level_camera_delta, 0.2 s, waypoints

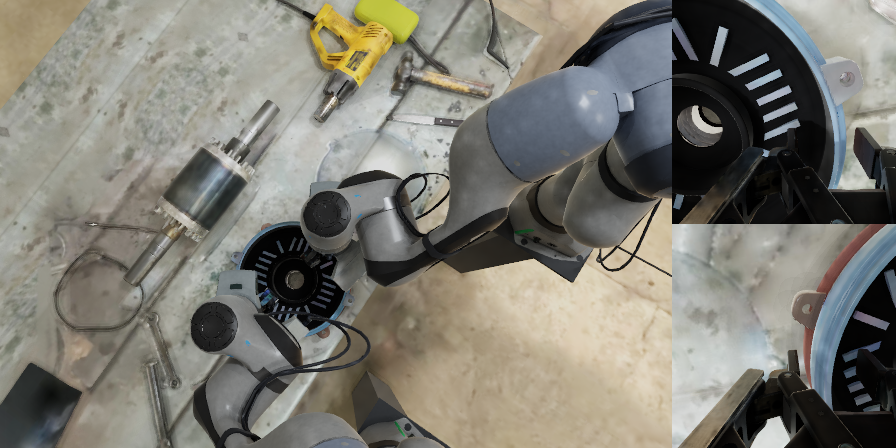R -12 1035 119, 0 100 -1, -69 0 -72, 49. L -168 1034 -39, 1 100 0, -70 1 -71, 48. Camera 1130, 0 99 15, 100 0 0

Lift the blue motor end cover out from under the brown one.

R502497501501500500499 L499499498500500501501
